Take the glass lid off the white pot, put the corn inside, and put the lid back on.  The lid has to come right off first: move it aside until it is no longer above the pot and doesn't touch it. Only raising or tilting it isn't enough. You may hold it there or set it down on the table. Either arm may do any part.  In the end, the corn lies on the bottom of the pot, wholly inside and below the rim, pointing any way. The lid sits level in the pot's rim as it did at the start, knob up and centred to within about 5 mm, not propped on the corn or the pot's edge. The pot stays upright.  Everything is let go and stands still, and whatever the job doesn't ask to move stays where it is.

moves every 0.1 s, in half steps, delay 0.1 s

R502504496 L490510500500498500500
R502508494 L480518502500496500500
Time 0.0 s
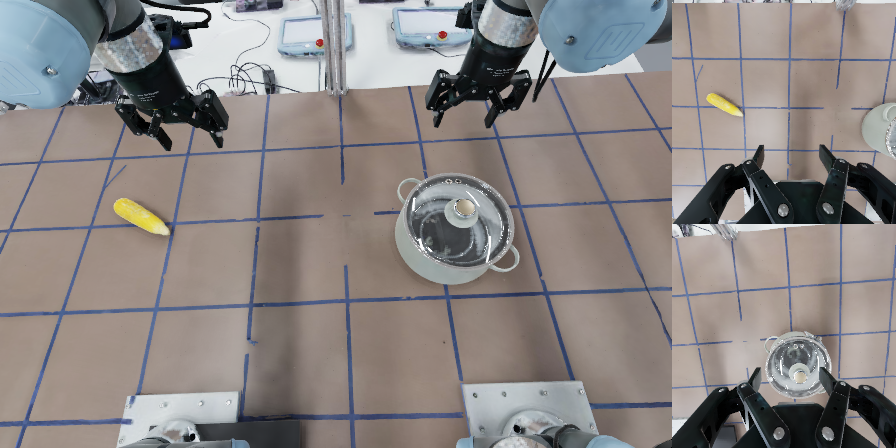C565 R550615352498600499600502497084 L433608339499600500600501504085

R506518482 L452544506500486500500
R510526474 L426566507500478500500
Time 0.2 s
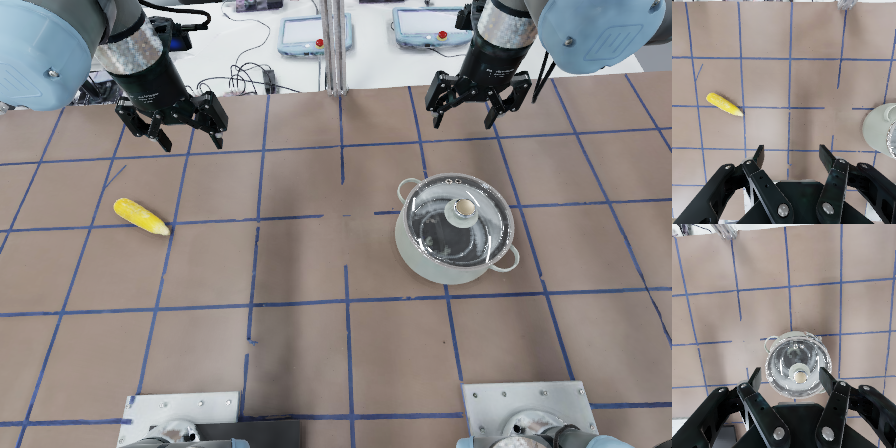C565 R550616352498600499600502497084 L431610339499600500600501505085

R518540460 L392596509500464500500
R522552448 L368618511500452500500
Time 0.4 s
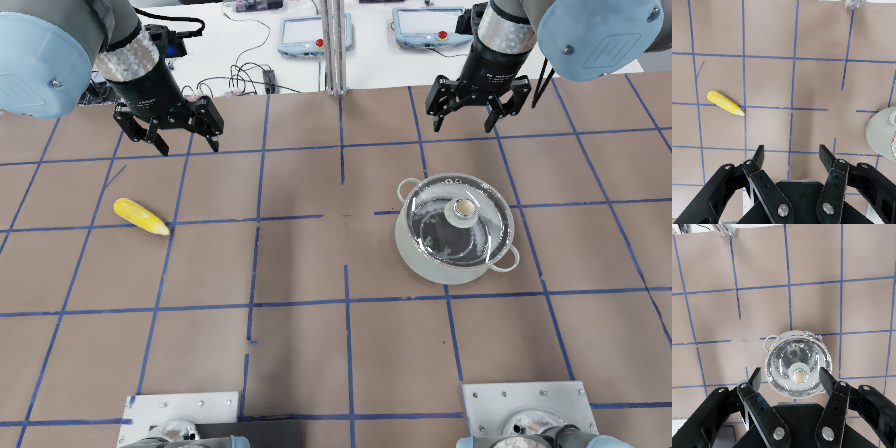C565 R551617350498600499600502497084 L426614340499600499599501511085

R529568434502500498500 L350634513502438500500
R533578422 L342644513502430500500
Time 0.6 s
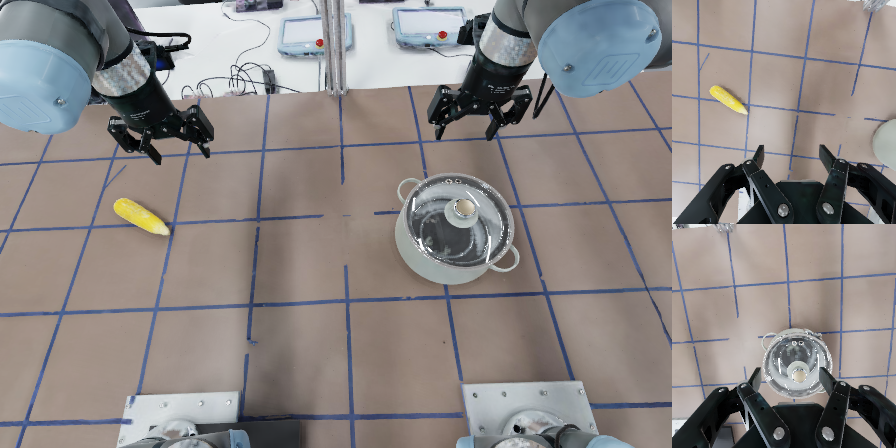C565 R552621347498600499600502497084 L418621341499600499598501521085

R535584418 L336650513502422500500
R535586416502500496500 L334652513500418498500
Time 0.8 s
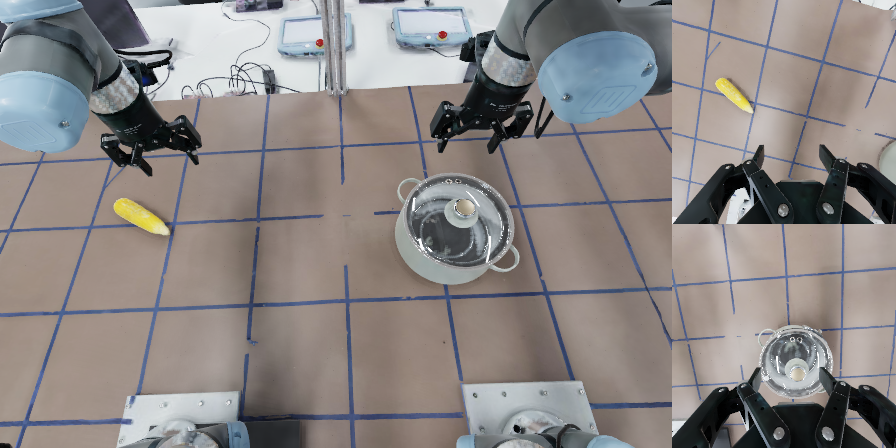C565 R554626342498600499600502497084 L409630342499600500593501536085

R533580422 L334654513500416498500
R529572428 L332654513500416498500
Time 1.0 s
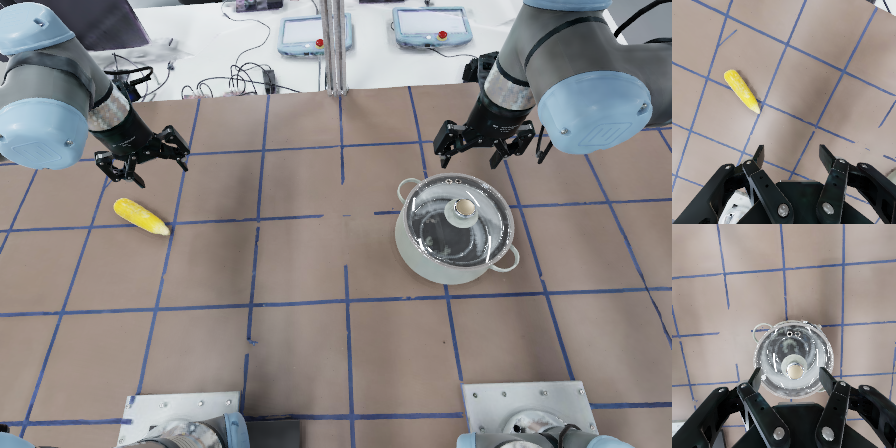C565 R556631337499600500600501497084 L399639343499600500586501551085

R524560440 L332654513500420500500
R520552448 L332654513500422500500
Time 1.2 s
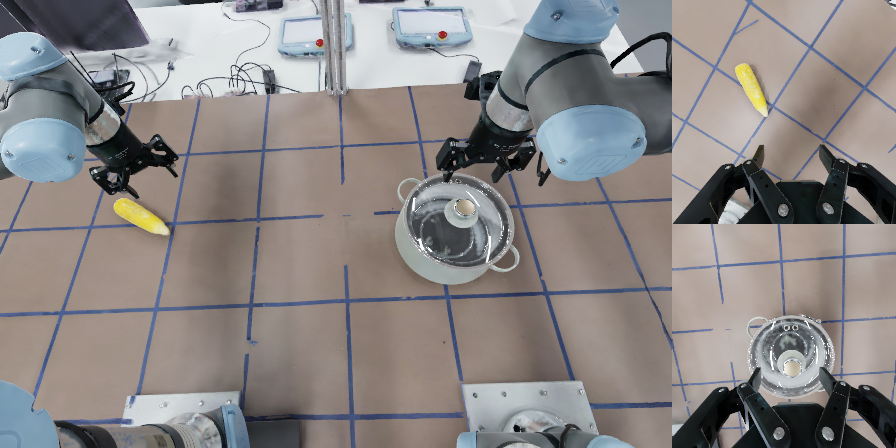C565 R557635333499600500600501497084 L389649343500600499576500565085

R516538462 L334652513500430500500
R512528472 L336650513500438500500
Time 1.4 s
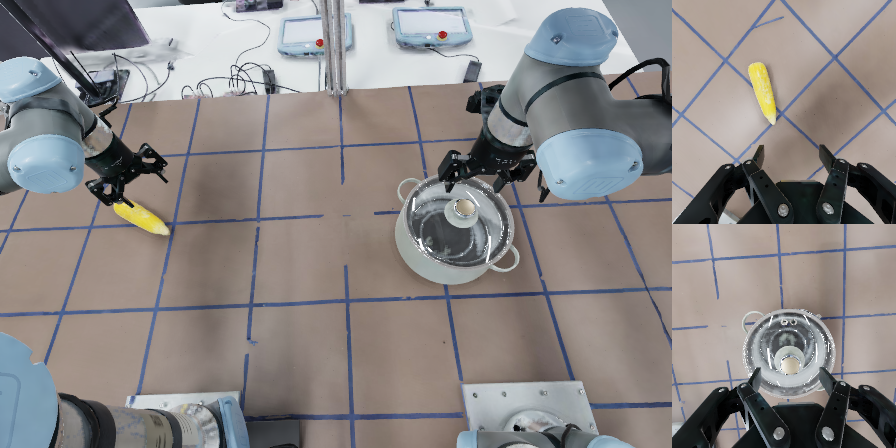C565 R559638330500600500600500497084 L379658344500600499564501576085

R508516482 L354636511500454500500
R506510490 L370622509502468500500
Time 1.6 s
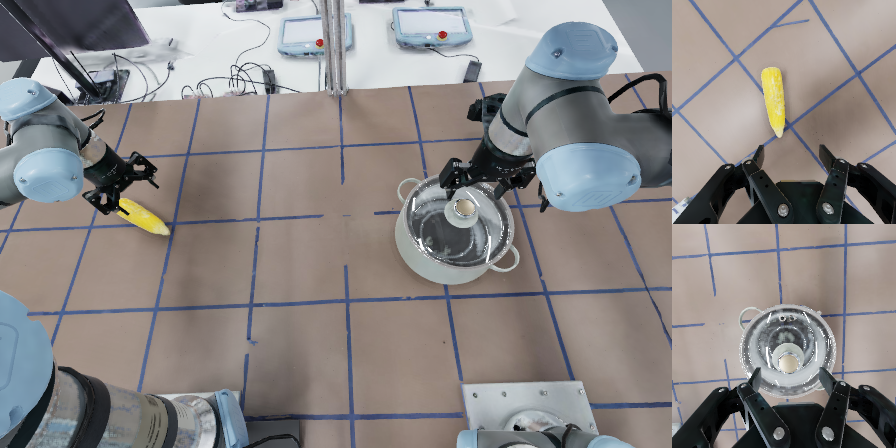C565 R559640328500600500600500497084 L369667345500600499554501584085

R504504494 L400594507502480500500
R504502498 L424570505502490500500
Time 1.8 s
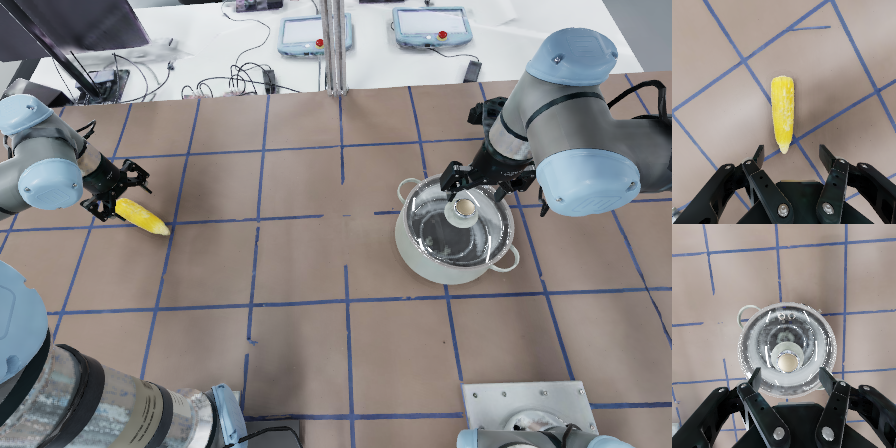C565 R559640328500600500600500497084 L363672346500600499550500586085

L450544504
L470526502
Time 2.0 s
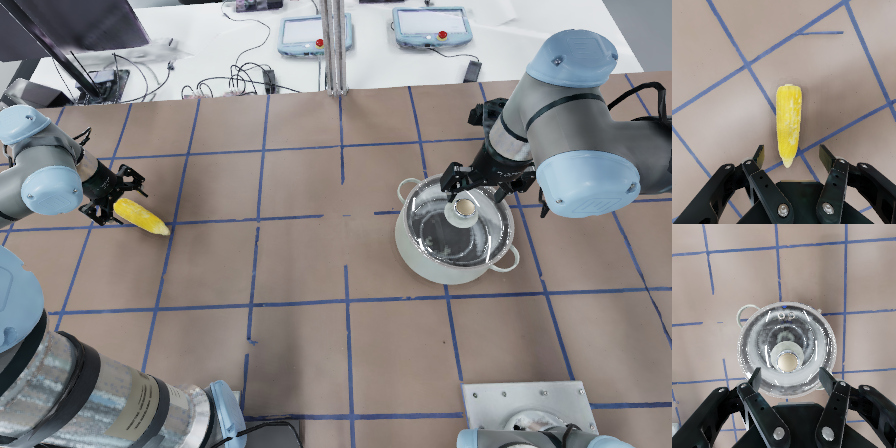C565 R560640328500600500600500497084 L357678346500600500548500588085

L484514500
L492506500
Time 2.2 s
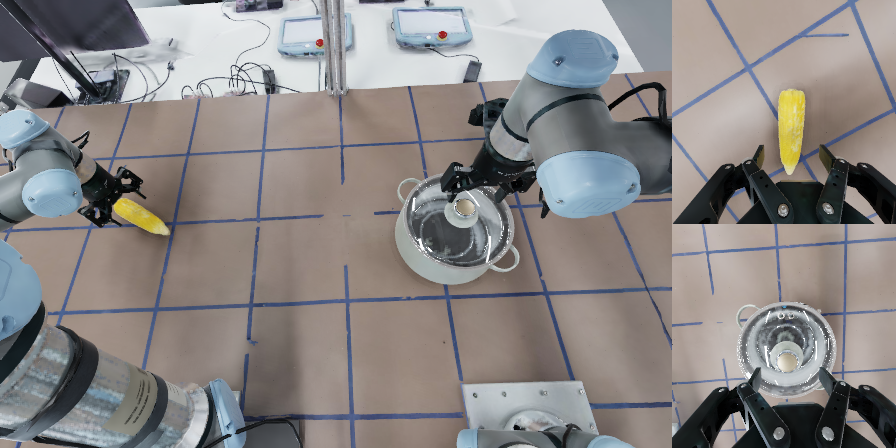C565 R560640328500600500600500497084 L356679346500600500547500588085

L496502500
hold
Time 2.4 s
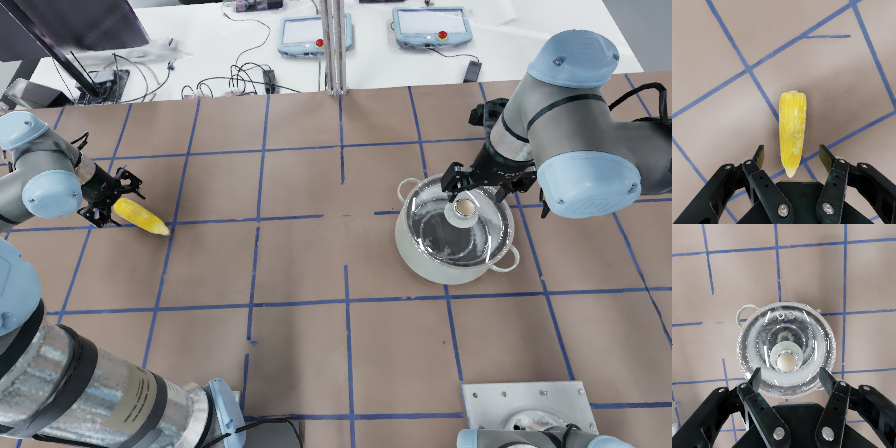C565 R560640328500600500600500497084 L355679346500600500547500588085

hold
hold
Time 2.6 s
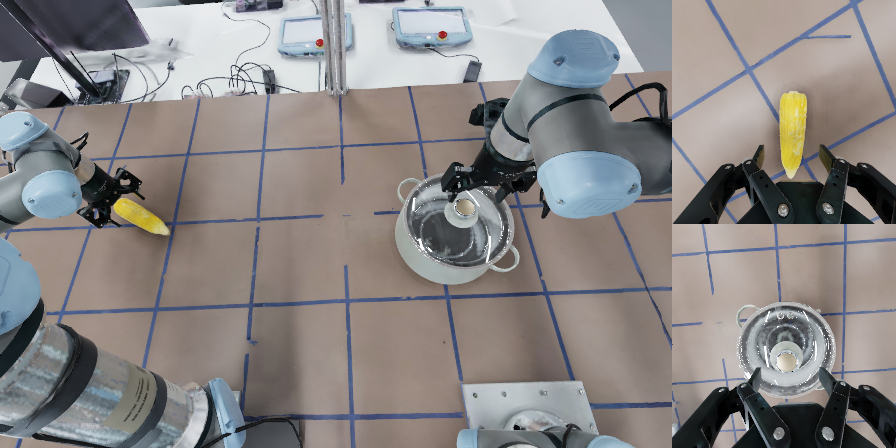C565 R560640328500600500600500497084 L355680346500600500547500588085

hold
hold
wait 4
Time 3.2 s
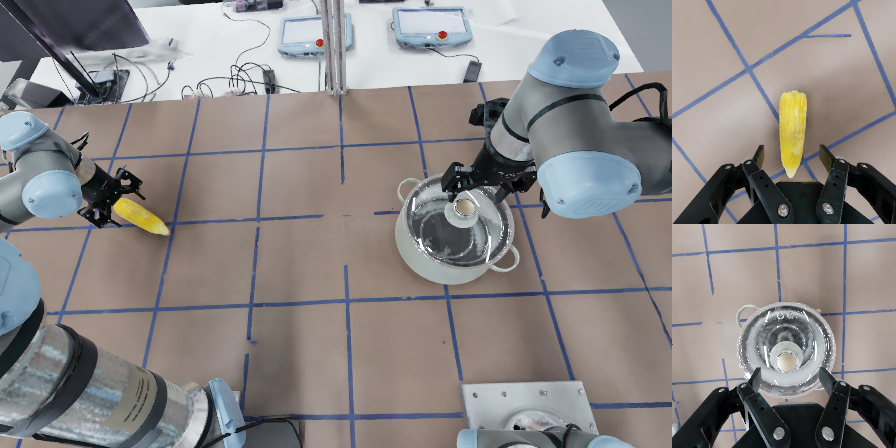C565 R560640328500600500600500497084 L355679346500600500547500588085

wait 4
R496510502 L500510502
R494522504 L502520504
R494542506500500500483 L502544506500502500500
R494558504500500500483 L504568508
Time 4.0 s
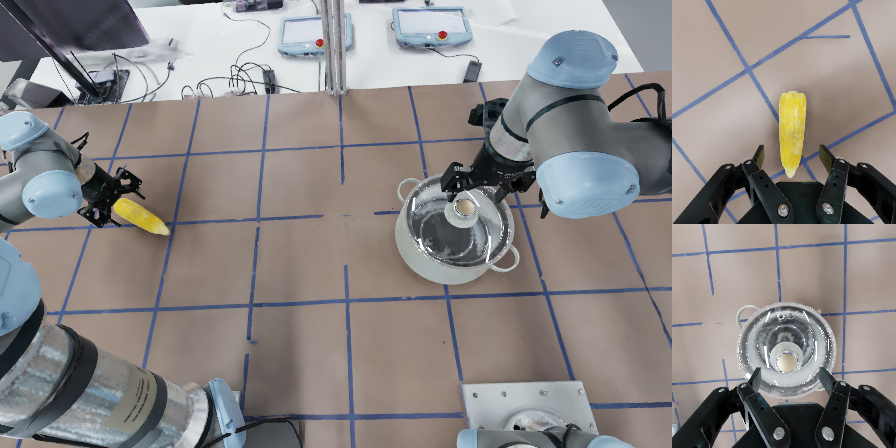C565 R559642328500600500600500497084 L355680346500600500547500588085

R494558504500500500483 L504576506498504500489
R496554502 L502576504498504500489
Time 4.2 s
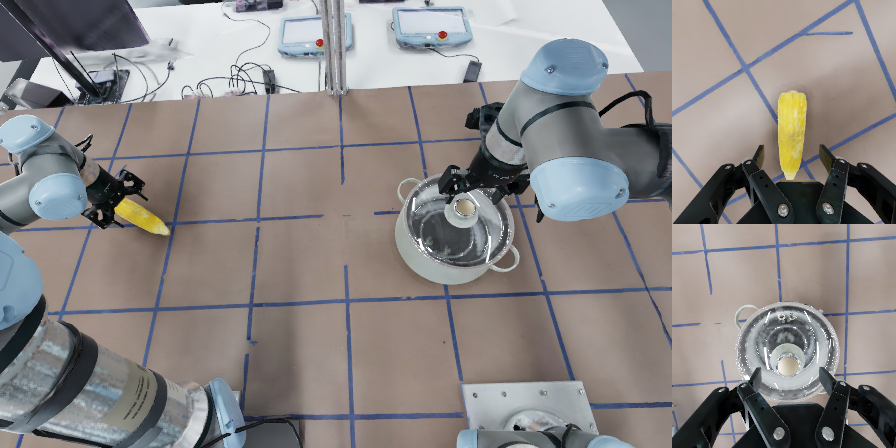C565 R559645329500600500600500497069 L356684347500600500548500588085

R498540500 L502566502498502500489
R498526500 L502554500
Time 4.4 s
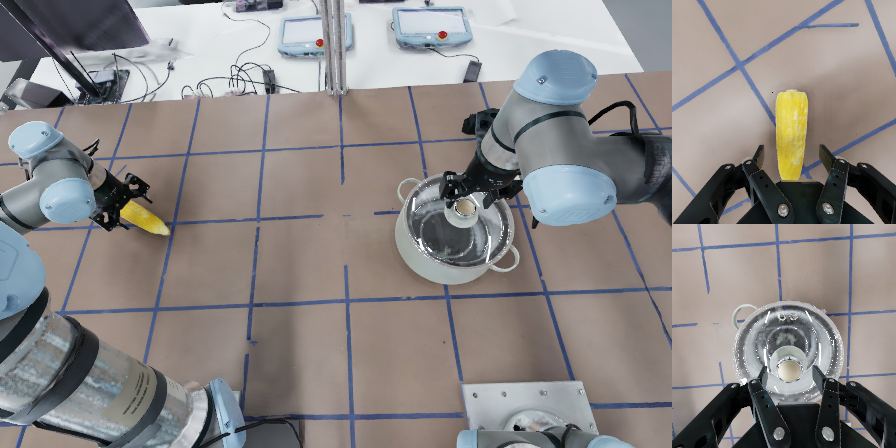C565 R559648329500600500600500497067 L356688347500600500549500587076

R500516500 L502538500
R500508500 L502524500
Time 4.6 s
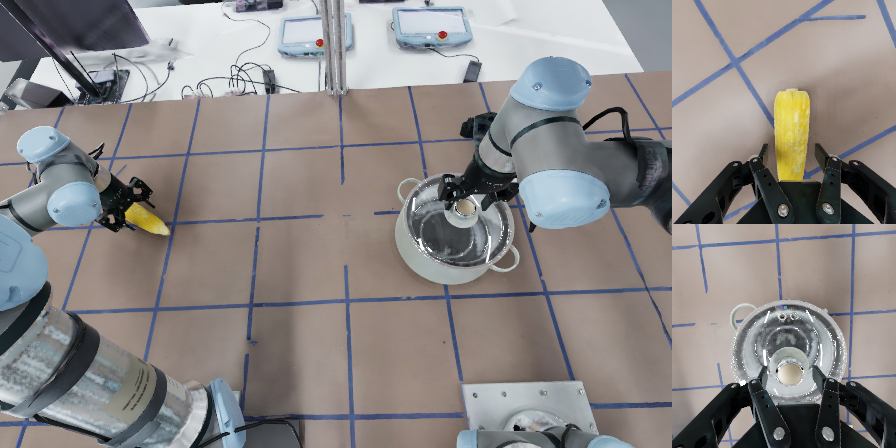C565 R559649329500600500600500497067 L356691347500600500549500587074

R500504500 L500516500
L500510498
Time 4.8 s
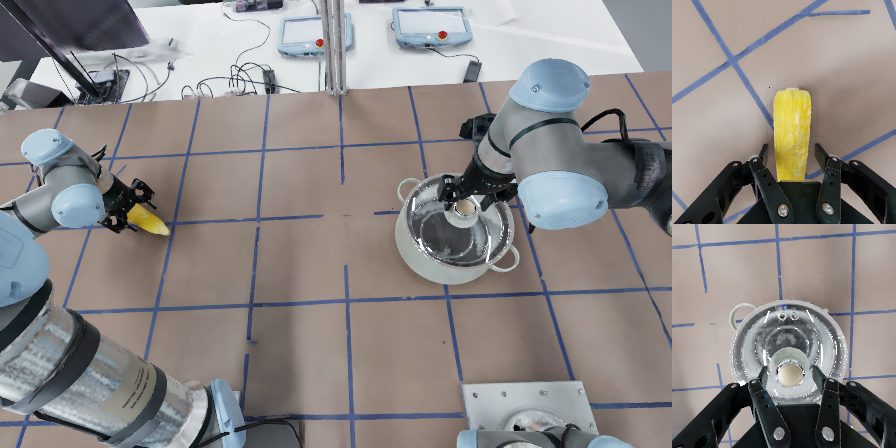C565 R559650329500600500600500497067 L356692347500600500549500587074

L500506498
L500504498
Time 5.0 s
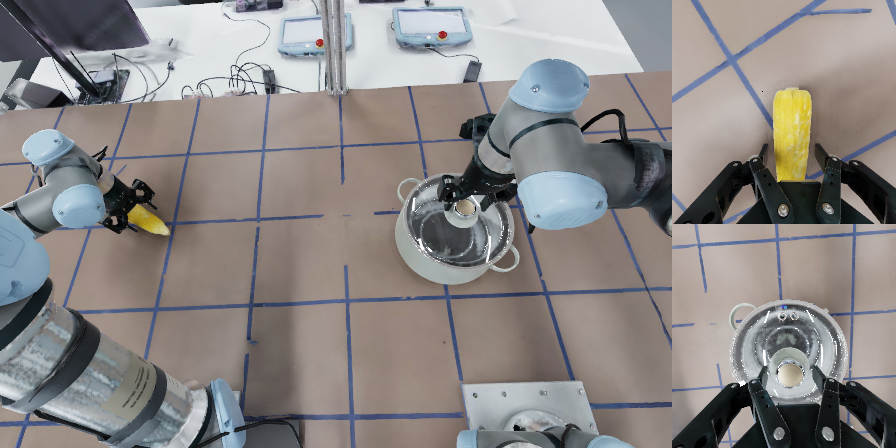C565 R559650329500600500600500497067 L356693347500600500549500587074

hold
hold
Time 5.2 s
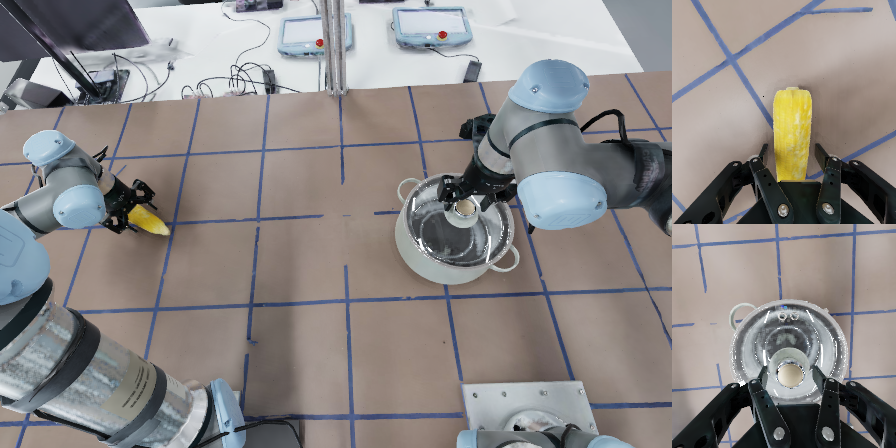C565 R559650329500600500600500497067 L356693347500600500549500587074

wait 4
R500500500500500500460 L500500500500500500460
R500500500500500500460 L500498500500500500460
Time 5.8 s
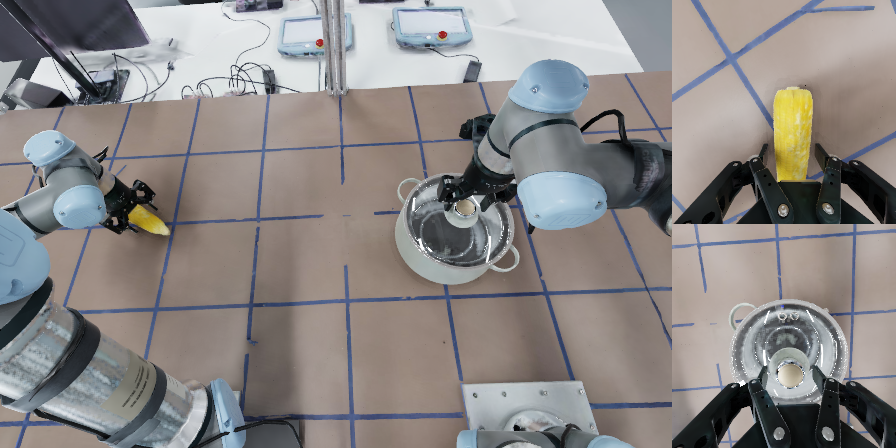C565 R559650329500600500600500497067 L356693347500600500549500587074

R500500500500500500460 L500500500500500500460
hold
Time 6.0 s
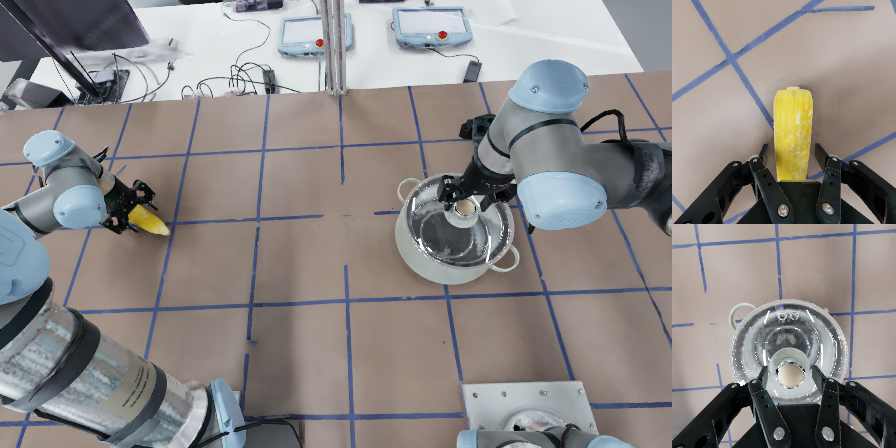C565 R559650329500600500600500497052 L356693347500600500549500587060

R500500500500500500460 L500500500500500500460
R500500500500500500460 L500500500500500500460
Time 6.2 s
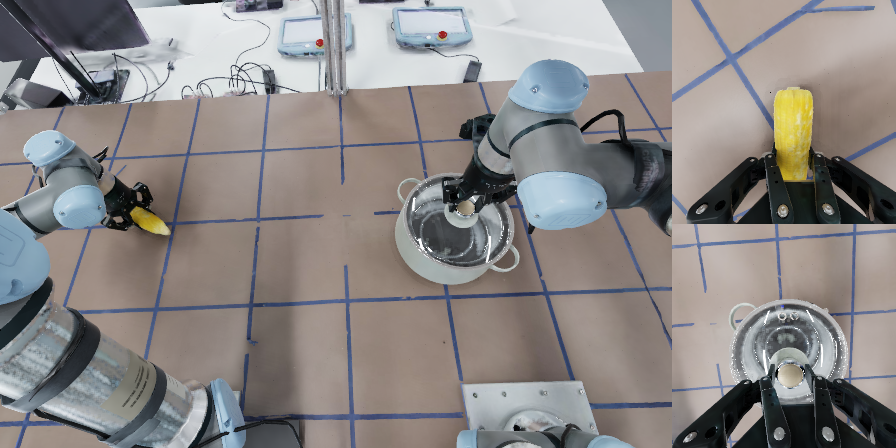C565 R559650329500600500600500497046 L356693347500600500549500587040

R500486500500500500460 L500486500500500500461
R500474500500500500460 L500472500500500500461
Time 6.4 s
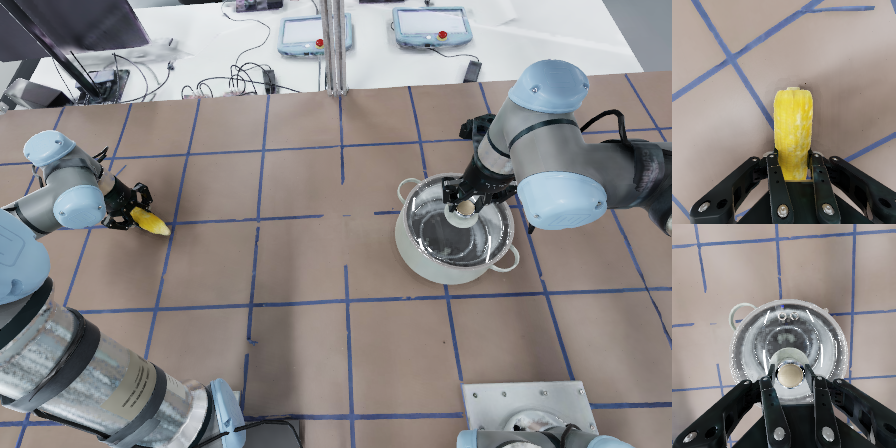C565 R559650329500600500600500497046 L356693347500600499549500587040

R506446500 L512436500500500500461
R510418504 L522402500
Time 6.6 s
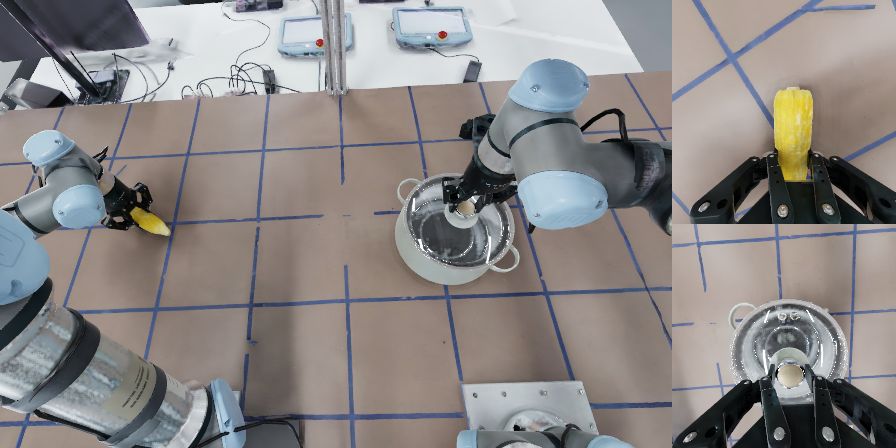C565 R559649328500600499600500497046 L356692347500600499549501587040

R542418514 L564388497
R570428523 L602386493
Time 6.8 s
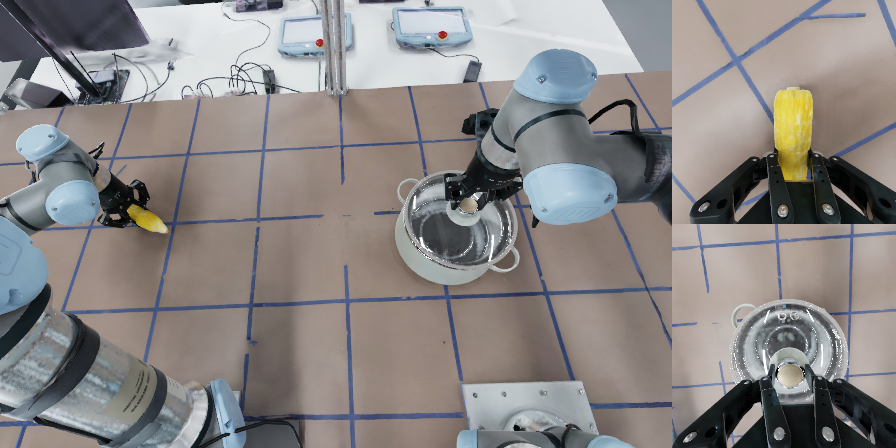C565 R560644329500600499600500497046 L358686347500600499549501587040

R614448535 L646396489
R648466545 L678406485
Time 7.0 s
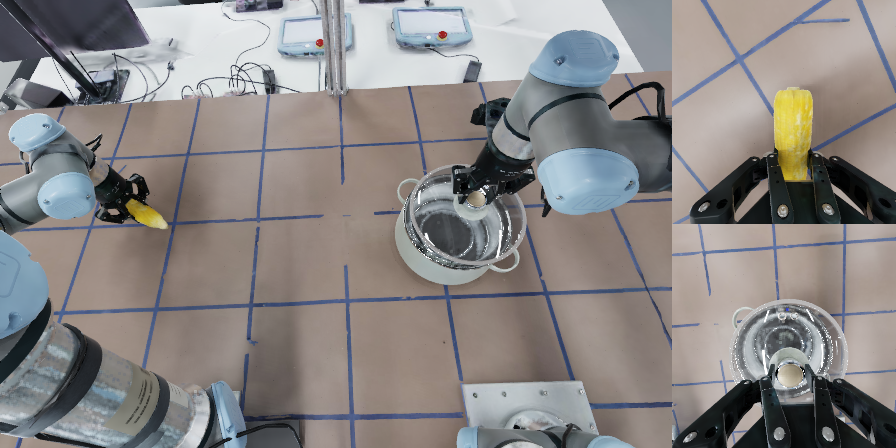C565 R564640330500600499600500497046 L364679346500600499549501587037

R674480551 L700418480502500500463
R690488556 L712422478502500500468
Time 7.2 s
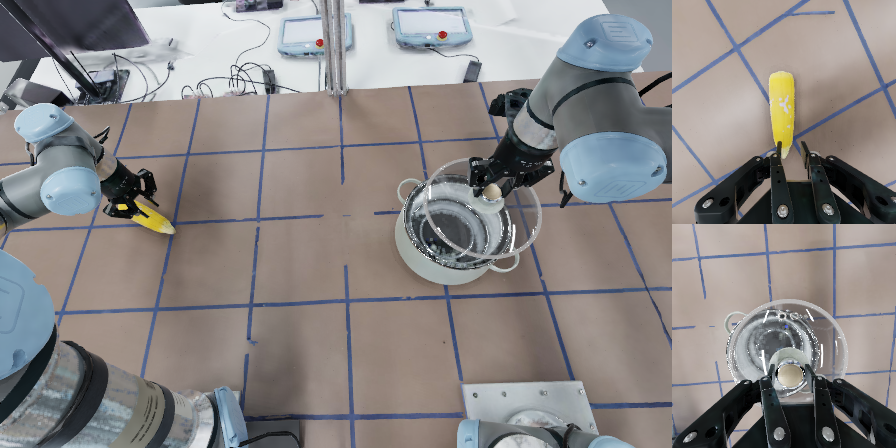C565 R573638333500600500600500497046 L375674346500600499549501587020

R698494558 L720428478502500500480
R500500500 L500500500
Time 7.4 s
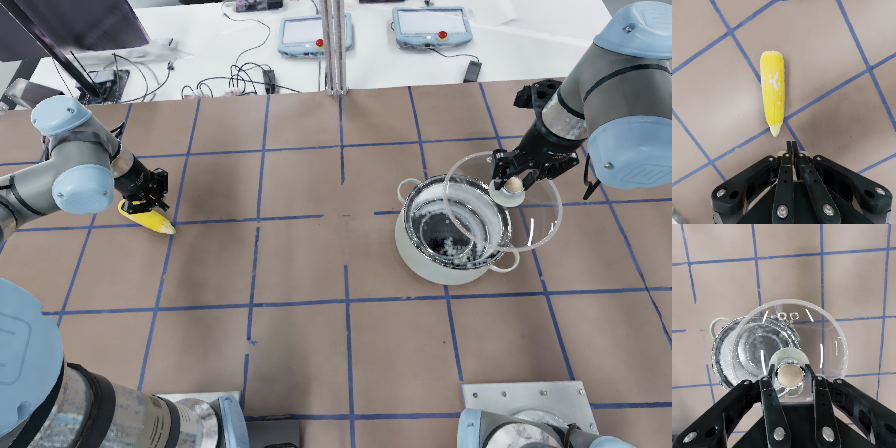C565 R585638336500600500600500497046 L388669344500600500549500587001

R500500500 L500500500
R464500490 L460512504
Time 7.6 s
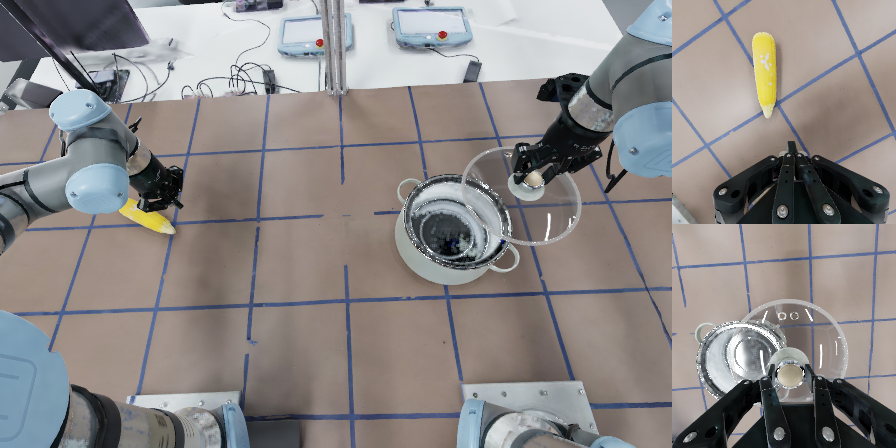C565 R587638337500600500600500497046 L391668344500600500549500587001

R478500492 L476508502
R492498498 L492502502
